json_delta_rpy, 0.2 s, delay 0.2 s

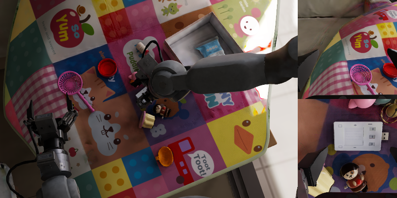R 489 -90 34, 20 7 -98, 34 -94 0, 91. L 538 199 223, 95 -18 -24, -18 -98 1, 98. Camera 131 66 1280, 27 -11 -96, -38 -93 0

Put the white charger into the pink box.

{"right": {"position": {"x": 0.0, "y": -0.3, "z": -0.4}, "rotation": {"roll": -0.2, "pitch": -0.4, "yaw": -0.1}, "grip": 0.55}}
